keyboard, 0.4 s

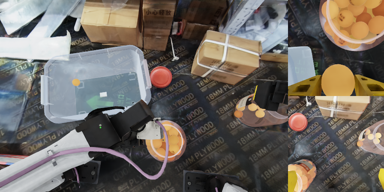R 333 363 102, 6 89 45, 99 -1 -12, 94. L -17 564 29, 33 94 5, 6 3 -100, 38. Camera 844, 0 96 27, 100 0 0

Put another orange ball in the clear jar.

L> d28 f5 s19 k1 e1 x2
